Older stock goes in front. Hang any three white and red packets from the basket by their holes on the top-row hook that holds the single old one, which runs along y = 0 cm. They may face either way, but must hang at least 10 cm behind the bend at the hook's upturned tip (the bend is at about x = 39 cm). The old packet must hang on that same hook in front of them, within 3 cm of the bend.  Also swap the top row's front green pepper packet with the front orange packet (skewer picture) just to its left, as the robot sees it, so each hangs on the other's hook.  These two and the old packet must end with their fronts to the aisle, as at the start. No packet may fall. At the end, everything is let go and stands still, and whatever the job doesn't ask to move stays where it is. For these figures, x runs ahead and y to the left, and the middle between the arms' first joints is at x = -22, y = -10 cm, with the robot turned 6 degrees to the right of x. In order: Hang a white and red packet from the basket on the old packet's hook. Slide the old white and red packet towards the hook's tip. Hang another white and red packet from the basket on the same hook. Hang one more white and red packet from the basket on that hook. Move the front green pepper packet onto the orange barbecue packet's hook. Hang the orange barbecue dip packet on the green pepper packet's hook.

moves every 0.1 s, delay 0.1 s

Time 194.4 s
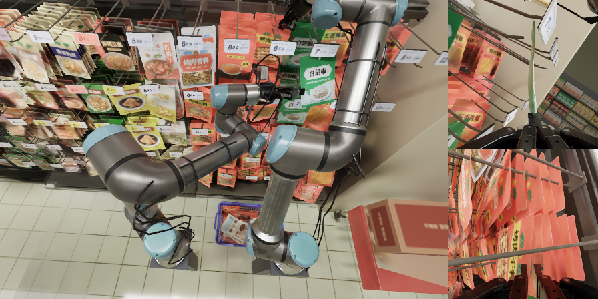C558 R558619466477584550519454586011 L572639397597511520523447418001

R501512503 L498506479
R501511502 L497504477
R501510502 L497503477
R501509501 L493503480503497501500
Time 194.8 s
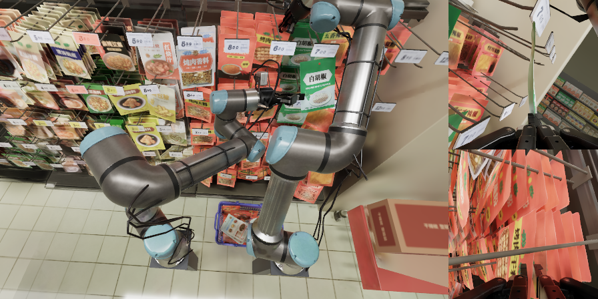C558 R558622467476584549520454587011 L572640392597511520523447418001

R501509501 L488503483505495501500
R500508500 L484504486507493502500
R500508500 L481504487508492502500
R500507500 L483504489508493502500
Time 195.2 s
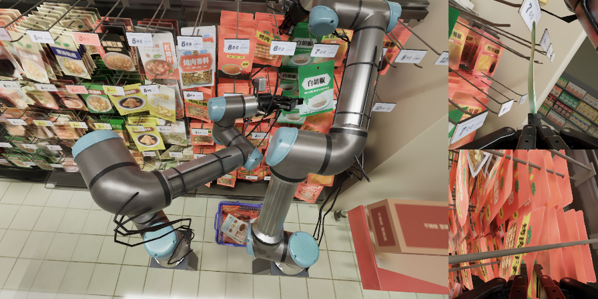C558 R558624467476584550520454587011 L569641388596511525527451417001

R500506500 L481504491509492503500
R500504500 L480504493509492503500
R500502500 L479504494510491503500
R500500499 L477504494510491503500
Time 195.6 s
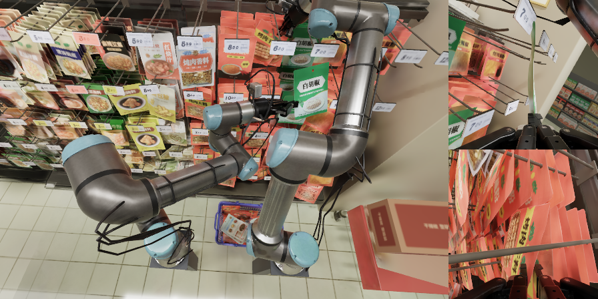C558 R558626468476583550520454587011 L565642386594511531533456416001

L481504495509492503500
R500499497499498500500 L480503496508493503500
R500499495498497500500 L480502497507494503500
R500498493498495500500 L478502497507494502500
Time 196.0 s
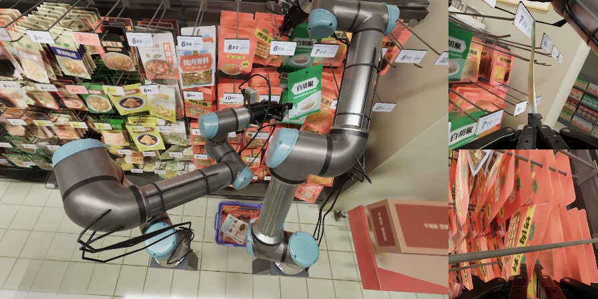C558 R558626467476584549519454587011 L559643384591510539540464416001

R501499492498494500500 L477502497507494502500
R501499491498494500500 L476502497507494502500
R501499491498494500500 L476502497507494503500
R500499493498495500500 L480501498506495502500
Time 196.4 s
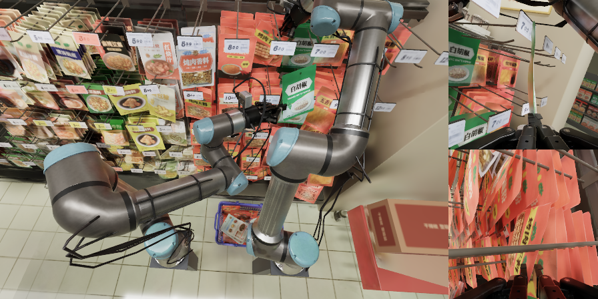C558 R558625465474585547515456588011 L554643384589509544545470416001

R500499493498495500500 L480501499505495502500
R500500493499496500500 L480500499504496502500
R500500493499496500500 L478500499503496502500
R500500493499495500500 L477499499503497502500
